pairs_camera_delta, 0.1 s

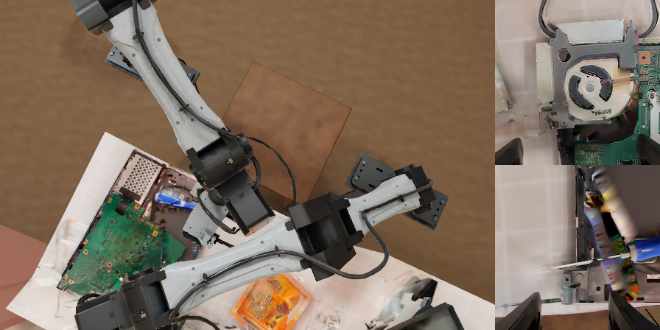R -52 81 726, -11 40 91, -89 -44 9, 46. L -173 273 695, -16 45 88, -89 -45 7, 76. Camera 791, 0 -17 -99

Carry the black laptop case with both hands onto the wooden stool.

R: position x=-1 y=+0 z=+0 rotation rx=+0.1 ry=-1.1 rz=+0.5 grip=-1 | L: position x=+3 y=+0 z=+3 rotation rx=-0.4 ry=+1.3 rz=-0.7 grip=-1
